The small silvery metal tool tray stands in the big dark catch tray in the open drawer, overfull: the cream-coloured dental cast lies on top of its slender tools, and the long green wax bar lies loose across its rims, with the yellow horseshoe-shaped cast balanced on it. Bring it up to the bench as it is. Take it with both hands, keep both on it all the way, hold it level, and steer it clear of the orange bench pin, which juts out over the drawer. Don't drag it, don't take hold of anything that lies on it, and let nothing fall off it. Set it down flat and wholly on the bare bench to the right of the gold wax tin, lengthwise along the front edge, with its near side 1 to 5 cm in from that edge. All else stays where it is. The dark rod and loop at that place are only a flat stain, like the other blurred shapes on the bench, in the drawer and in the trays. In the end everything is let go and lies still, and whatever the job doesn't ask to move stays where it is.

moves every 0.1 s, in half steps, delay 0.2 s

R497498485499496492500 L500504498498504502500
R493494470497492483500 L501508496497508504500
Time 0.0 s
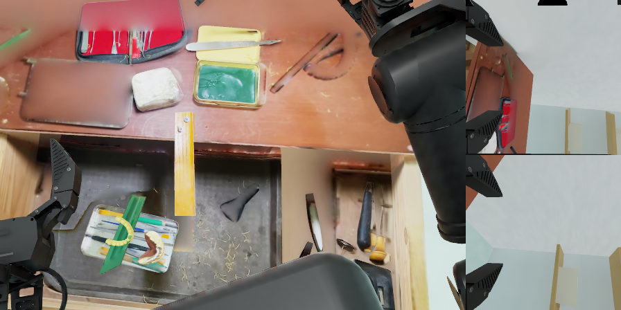C582 R507684368454528584588500548108e570678234 L418686280483528594598501518108e446659135

R486488455498486475500e564486519 L499512492495510507500e445482488
R483486446499482471500e572482527 L500516490494512509500e437478487
R483490438500480467500 L502516490492514509500
R479488435501482470500 L500518490493514507500
R477488433503480470500 L498516489492514509500
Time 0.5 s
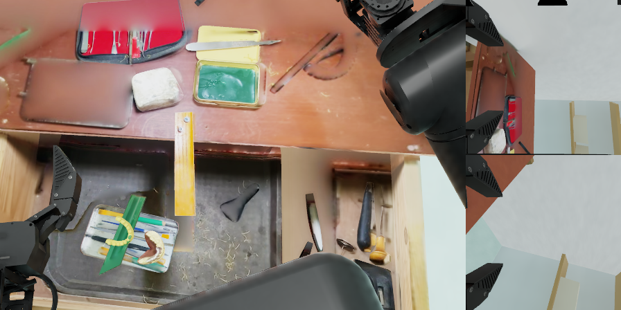C582 R504683357452540578580483558108e580675237 L418689279490531595599507508108e438657134

R478490431503480470500 L498518489492514511500
R478492429503480472500 L498516489492516511500
R474490426505478474500 L498518489492516509500
R484494452505486485500 L495512493495508505500
R484496452505486485500 L497512491495508507500
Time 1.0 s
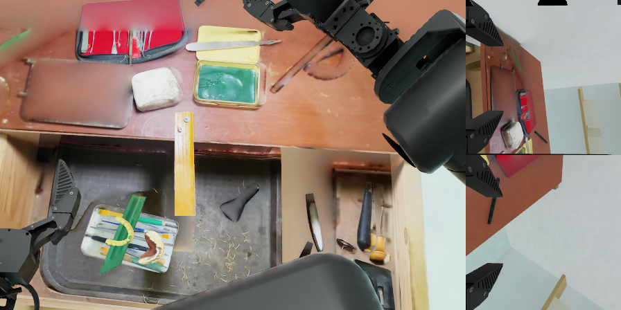C582 R499682339451551571562463569108e589671243 L419693277501536593599515494108e430653133

R484500440506482479500 L500514490494514509500
R484496451505484485500 L497512491495512507500
R487500449506486487500 L495512491495510507500
R487502439507482483500 L498516489492512509500
R484504442505482485500 L497514491492510509500
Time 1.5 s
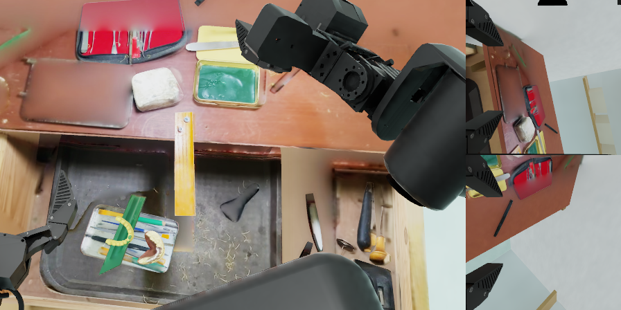C582 R496681327450555567548453574108e595666248 L419695275507540591597520484108e425651133

R485502445508484487500 L498514489494512509500
R485508436509482485500 L498516487492516509500
R485512436506480487500 L496516489492512509500
R487510439508480489500 L496514489492512509500
R490514433508480487500 L499518486492516509500
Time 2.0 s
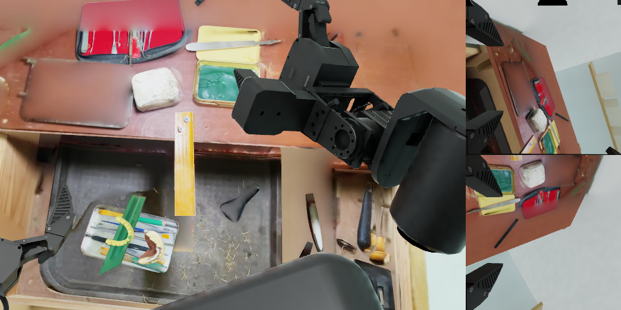C582 R493684311447558562529444577108e600662253 L418698273514546588592526472108e418648134

R488516433506480489500 L496516487492514511500
R489520435508480491500 L496516487492514511500
R490524433508480491500 L499516486490516510500
R491528433506480491500 L496516487492516511500
R493528436507480495500 L497518485492516511500
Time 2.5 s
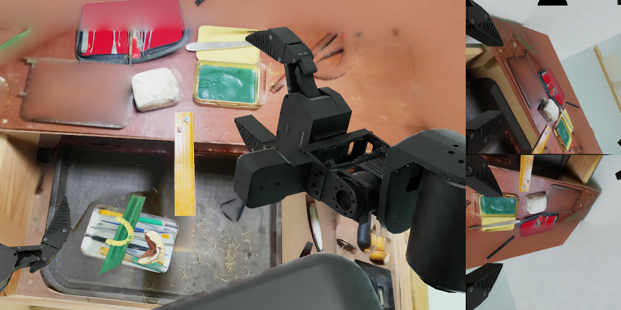C582 R490688295442558557511436576108e604656258 L419702269521554581585531457108e412644135

R495534434507480495500 L497520483490518510500
R501540439505482493500 L497520485490518510500
R498540441503482496500 L497520485490518510500
R498546441502482498500 L499522484490520510500
R503546450503486496500 L499518486492518511500
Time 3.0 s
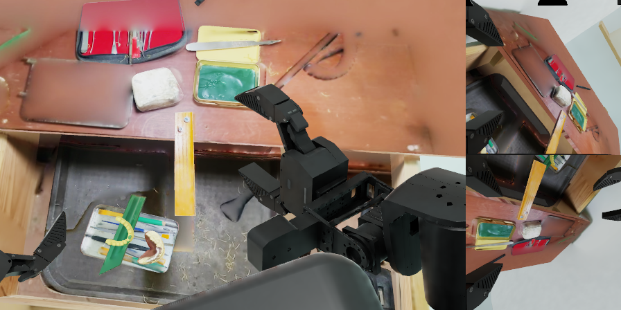C582 R488695280435557550497432574108e607652260 L419707266528563573574534442108e404640138

R502548452500486498500 L497520483490518510500
R499550449500486502500 L499524482488520512500
R505548460500490500500 L497520485490516510500
R503552460496492499500 L499522484490518508500
R499558459494492501500 L501528482488524510500
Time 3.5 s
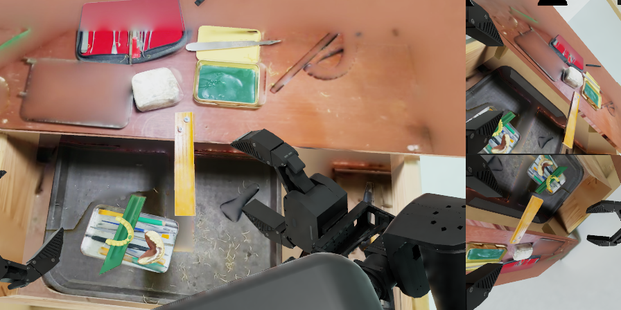C582 R488706267429556542489432572108e610649259 L418712262533571562560535428108e397636143

R502548468494494501500 L500524486490518508500
R499550469491496503500 L500524486490518508500
R494558464489498504500 L503532480486524510500
R498548475492498501500 L502524488491518506500
R492546478487500502500 L502526488491518506500
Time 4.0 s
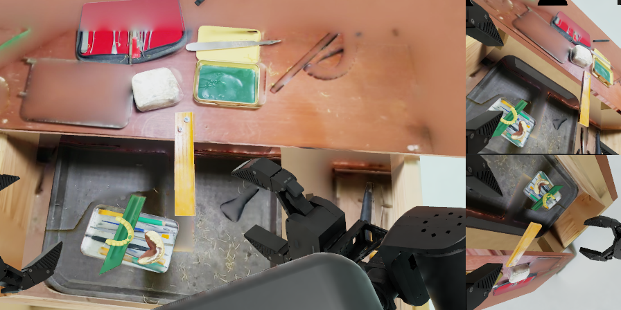C582 R487718258426557535487436576108e610651257 L419719257537580547542531415108e390632150

R486554475483504503500 L503536482486524510500
R493540484489504502500 L500526488490518508500
R487540483486506501500 L502528486491518506500
R479552480479508502500 L507540483486524508500
R467558478473512501500 L502546486484528509500
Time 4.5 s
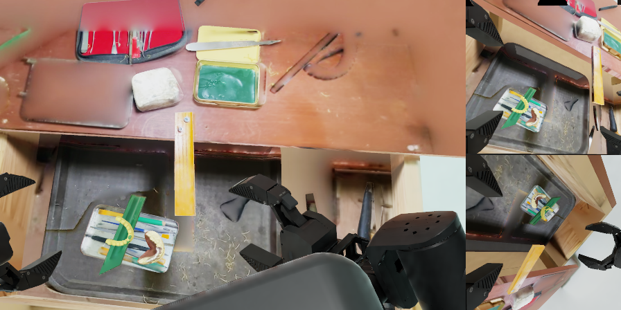C582 R484729253425559530490446583108e606656254 L420726254539586534525526407108e383630161

R465558482471516501500 L504548487484528509500
R458546482471518501500 L511544498487526506500
R460544485472518499500 L508540501489524506500
R455536488472518497500 L508540501489522504500
R455532490472518497500 L509540497489520504500
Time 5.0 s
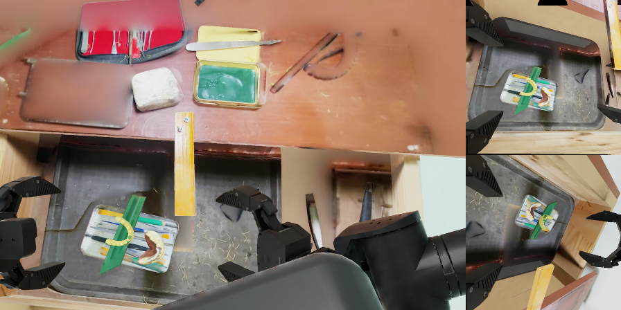C582 R475742247428566523502469595108e598664249 L421737250537592512499513401108e384640169

R470516495482512499500 L504524501493510503500
R476514496486510498500 L504520501494510501500
R475518493482512497500 L502524498493512503500
R469514492482512499500 L508526499493512503500
R484510497490508498500 L504514501496506501500
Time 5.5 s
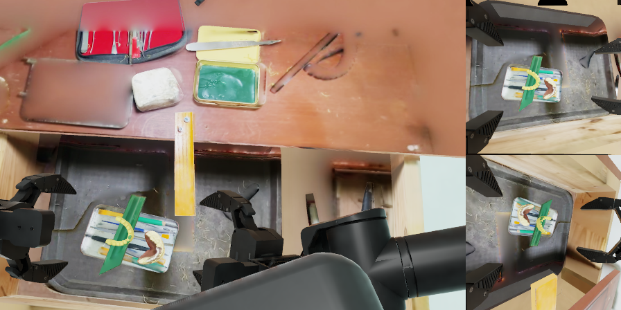C582 R467748245432571519513487598108e590670244 L422745250535594500486506401108e388649176

R486508498492506497500 L504510503498504500500
R486508498491506496500 L502512498498506502500
R484506499492506499500 L504514499496506501500
R486508500492506499500 L504512499496506499500
R487508496492506499500 L502510500498506500500
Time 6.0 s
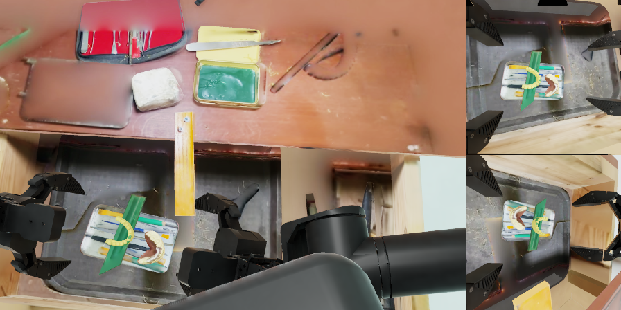C582 R462749244435574517519495598108e585673240 L422748249534594495480502402108e390653179

R486506498492506499500 L502512498498504502500
R491506496494504499500 L502510498498504502500
R496504501 L502506498
hold
hold
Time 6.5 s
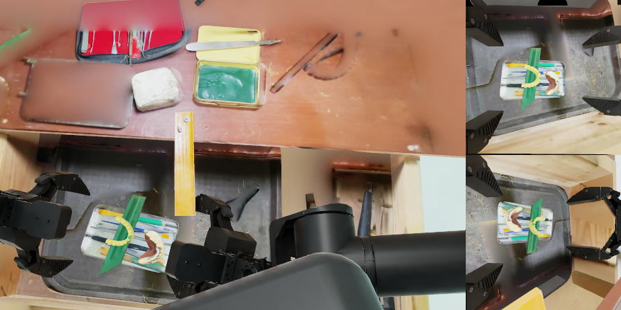C582 R460751244436575515522500597108e581675238 L423750249533594493477501403108e391655182

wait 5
R489510492 L507512497
R478520486498498500500 L511524494498498500500
R472528485 L516534493
R475528493 L514534492
R478524498 L513530494
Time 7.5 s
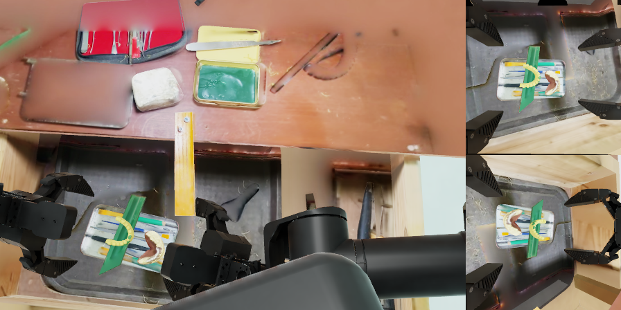C582 R457754241436576513522501598108e578676237 L424754249533594492477500403108e393657182

R482520499 L509524495500498500500
R488512500 L507516497
R490508500 L504512499
R489508502 L504514499
R489510504 L504514499
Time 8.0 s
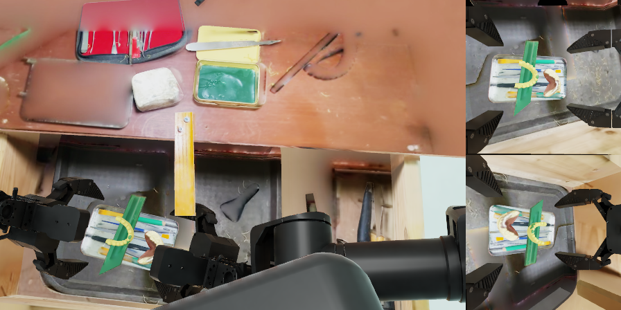C582 R453759241436576513522501598108e573677236 L426759248533594492478500402108e395659183

R489512504 L504514499
R489510504 L506514499
R491506503 L504510501
R495502503 L502504502
Re496500511
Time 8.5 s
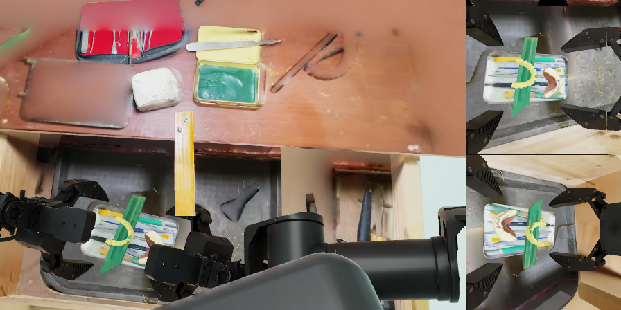C582 R451761241436576513522501598108e571677236 L428763247533594492478499402108e396661184

hold
hold
hold
hold
hold
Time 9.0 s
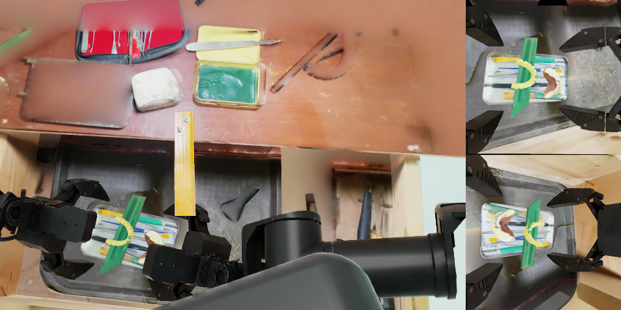C582 R450761241436576514522501598108e570677237 L427763247533594492478500402108e396661184

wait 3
R500500500500498500492 L500500500500500500492
R500500500500498500492 L500500500500500500492
R500498500500500500488 L500500500500500500489
R500498498500500500492 L500500500500500500492
R500498500500500500491 L500500500500500500492
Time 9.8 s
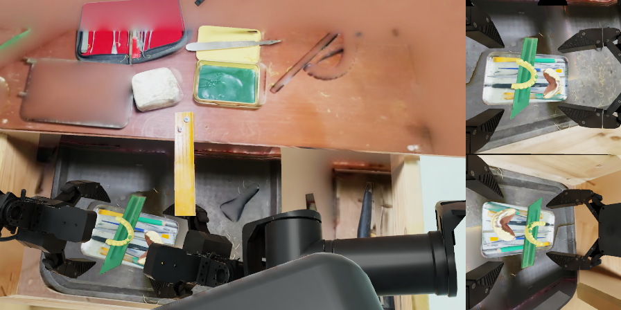C582 R450761242436576514521501598100e570677238 L427763248533594492478500402100e396661184

R500498500500500500494 L500500500500500500494
R500500500500500500486 L500500500500500500487
R500500500500500500486 L500500500500500500487
R500500500500500500487 L500500500500500500488
hold
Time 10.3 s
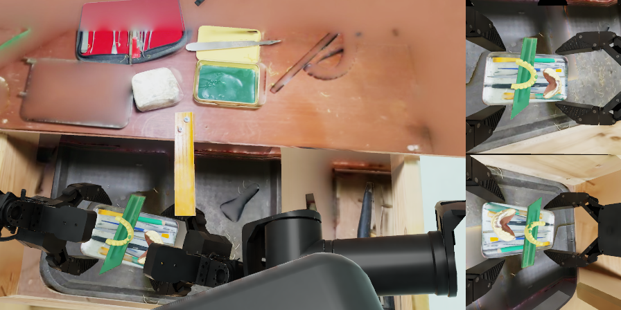C582 R450761242436576514521501598096e570677238 L428763248533594492478500402095e396661184

hold
R500496500 L500496500
R500492500 L500494500
R498482498 L500484500
R496476497 L498476498
R496476499 L498476500
R498480500 L500482500
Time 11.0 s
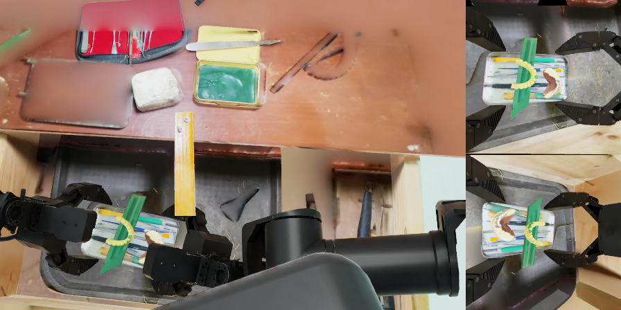C582 R451759242436576514521500598096e571677238 L428760248533594492478500402095e396660183

R498488500 L500490500
R496494499e498498510 L498494498
R496496499e498498510 L498498498
R498496502
hold
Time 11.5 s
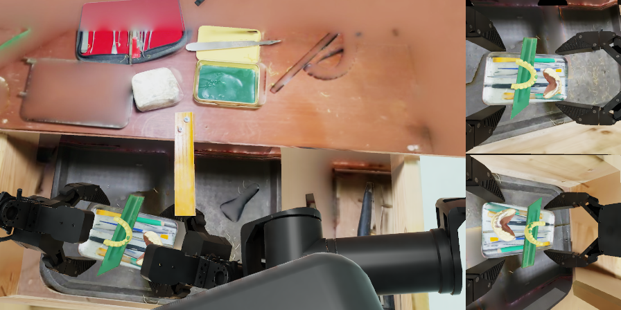C582 R451757241436576513521501598096e572677239 L428758247533594492478499402095e395659182

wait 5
R509498497 L511498498
R521498496 L521498498
R540498493 L540500493
R554500491500498500490 L555500489500498500490
R565502487498496500490 L566502483498496500490
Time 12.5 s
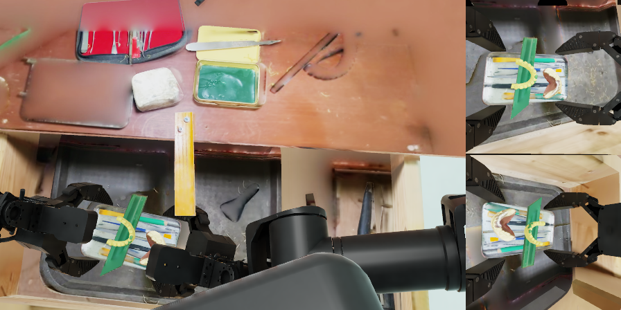C582 R454756241436575514521500598096e576676240 L432757247533594492478500402095e396660181

R572502484498494498490 L571502480498494500490
R555502487 L553502485
R555504485500496500490 L554502483500494498490
R564504483502494500490 L565502479500494500490
R562506483500494498490 L561504478500494500490
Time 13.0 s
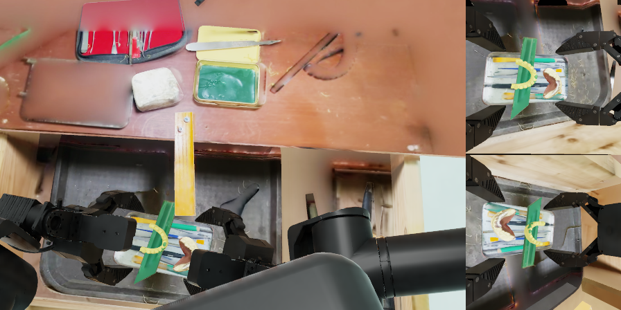C582 R468756239435575511517501598096e589671242 L446757244533594493482499402095e400663176

R562502485500494498490 L560500480500494498490
R568500484500492498490 L567498479500494498490
R562502485500494498490 L562498481500494500490
R562498485500494500490 L562494483500496500490
R570494486 L570490484498496498490
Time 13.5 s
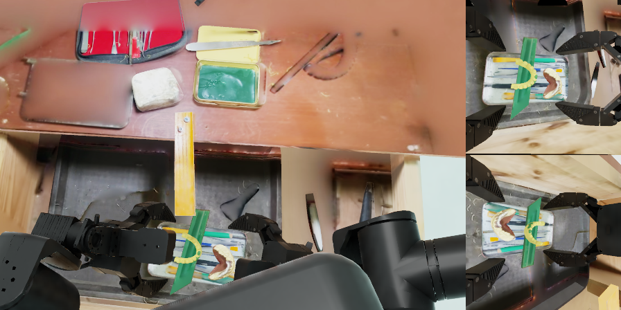C582 R484755235435576508512500599096e600664243 L461758239533594496488500401095e405666172

R563494487498496498490e545464496 L564492485
R563492489 L563488489500498498490
R569486490 L568482492
R563488491 L563482491
R560484492 L560478492
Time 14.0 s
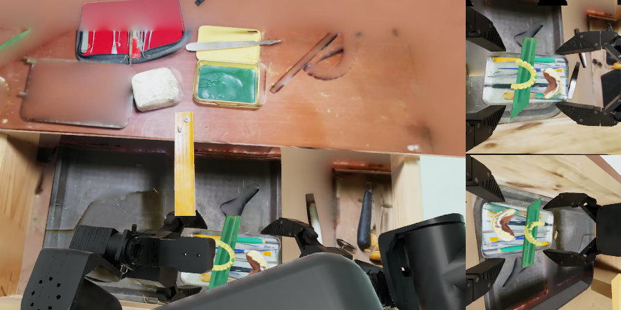C582 R499752233435575506509501600096e611655244 L476755236534594496491500400095e412670170

R566478493 L566472495
R560480494 L560476496
R560468494 L560462496
R566450495 L563444497
R562434503 L562428505
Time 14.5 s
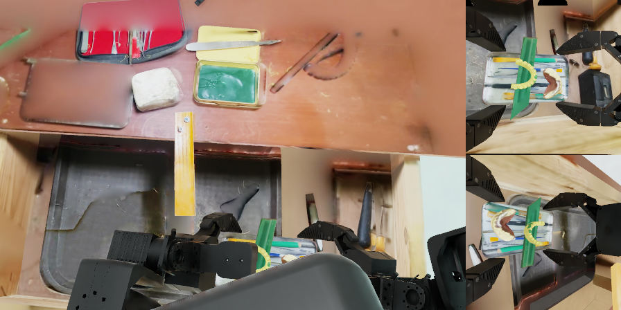C582 R512746232434575505509501600096e620642247 L489748235534594496490499400095e421674170

R551426509 L551420511
R546424518 L545418522
R544426524 L544420528
R545428534 L542422538
R544430540 L543424544e530516583
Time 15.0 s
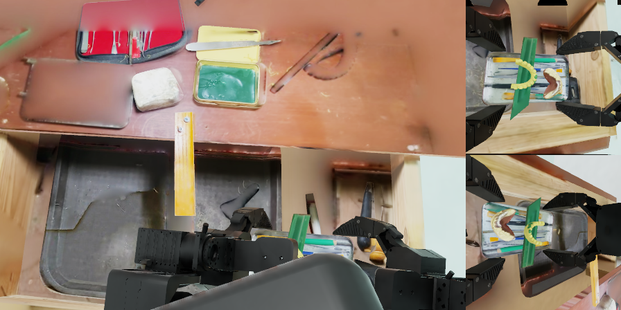C582 R524727235434575505510501600096e627621254 L501729238534594496490499400095e428678179

R541438554 L539432556e479498651
R536444563 L535436567
R526454570 L523448575
R524464569 L522460573e493462629
R517476552 L514472557e498468593
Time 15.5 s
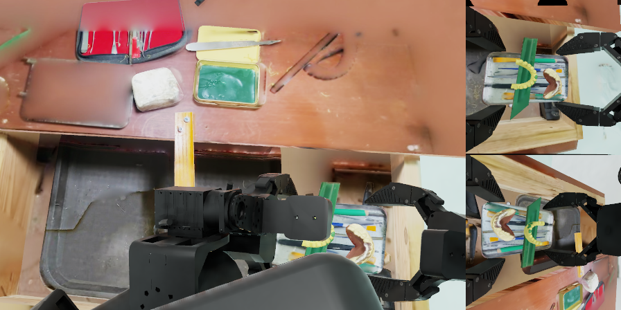C582 R533711248435576505510502599096e627597260 L510714251535594495491498400095e429677205

R514482557 L511476563
R515486564e486462512 L512482569
R512488561e486470512 L509482563
R508492558 L505488562e502468557
R509494567 L506490568e501462563
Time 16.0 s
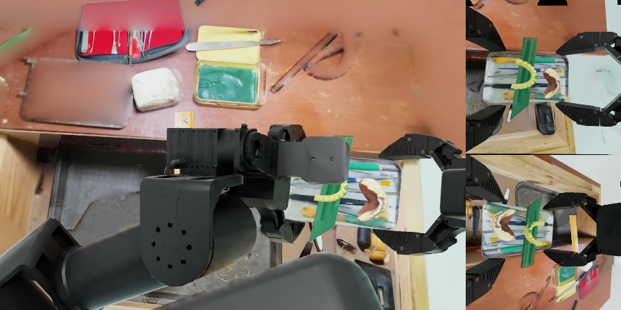C582 R536706263435576506510501600096e624585262 L513708265535594496490499400095e430671224

R507494564 L502488567
R507498564 L505494566
R508504568 L505498572e510468544
R505504562 L503498565e502464545
R503510562 L499504565
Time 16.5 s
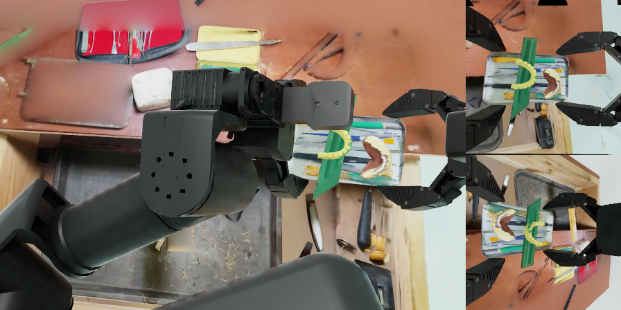C582 R538705278435576505510502599096e624583262 L515708280535594495490499401095e432665234

R504518560 L501512561
R502518555 L500512557
R503522539 L501518543e503476527
R505526527 L501522531e498476524
R500524520 L498518524
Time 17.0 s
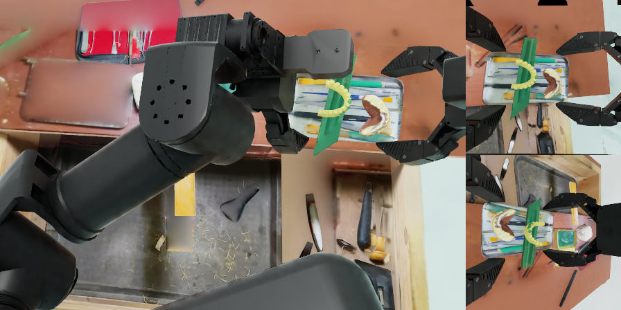C582 R538708291435576505510501600096e625589263 L515711294535594496490499400095e434660240

R503520517 L499516518
R504516511 L502512513
R503516507 L501512508
R503518505 L501514506
R504520501 L501516504e499492508
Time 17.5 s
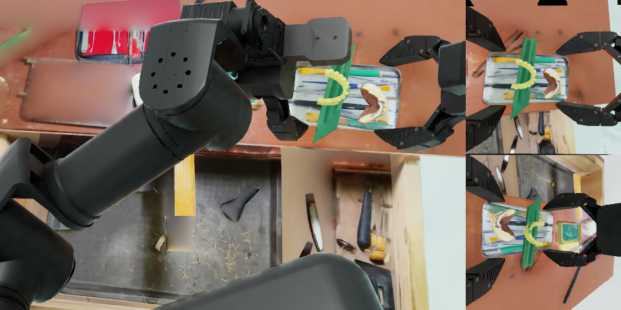C582 R538712295435576506510501600096e626595263 L515714297534594496490500400095e434658243

R504518501 L502514502e496490509
R502514502 L497510504
R502510500 L500504502
R502506500
R504506499
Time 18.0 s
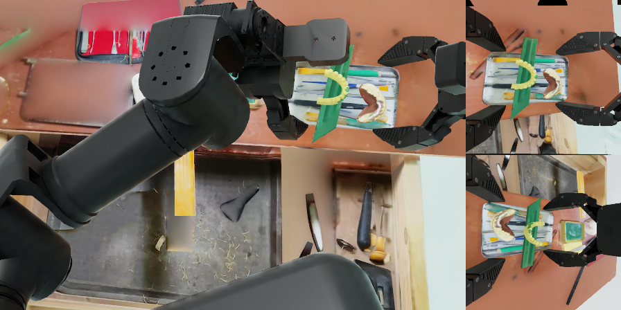C582 R538715295435575506510501600096e626598263 L515717298535594496490500400095e434657243

R504504499
R504504499
R504504499
R502504498
R502504498
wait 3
R500502500500498500514 L500502502500498502514
R500502500500498500512 L500502502500498502514
R500500502500500500511 L498500500500500500512
R499498504502502500506 L500498500500500500506
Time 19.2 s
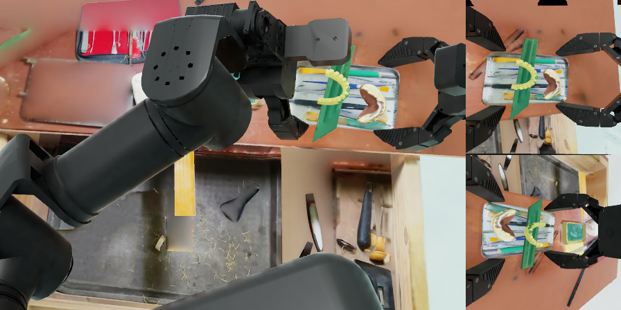C582 R538716294435576505508501600101e626598263 L515718298534594497491500400102e434657244

R499496504
hold
hold
hold
R510486500 L494482501
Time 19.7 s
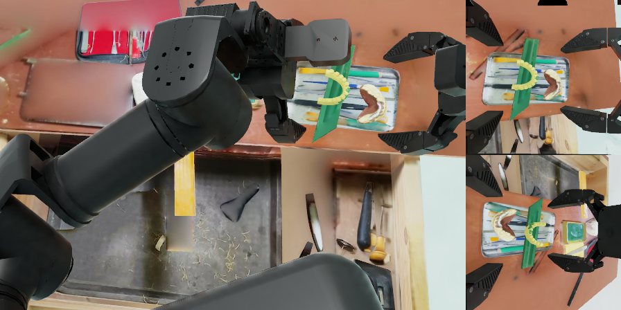C582 R538716295435576506509500600108e626596263 L515718298534594497491500400108e433657244

R523474498 L487466502
R541458497 L479442504
R552446495 L473430505
R549450497 L476434508
R541462497 L481446507e473466517
R521480498 L489472502e479476513
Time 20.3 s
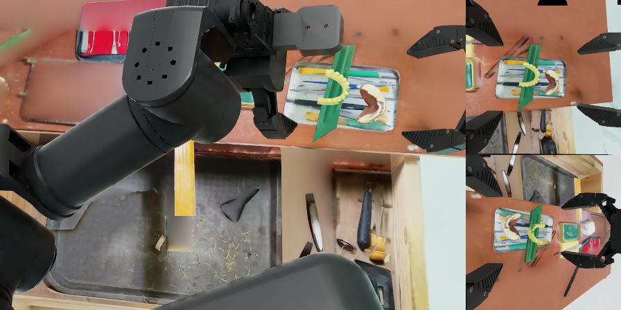C582 R547705294435576506509500600108e624585262 L510705298534594497491500400108e430653246

R508494501 L493490505
L499504496
hold
hold
hold
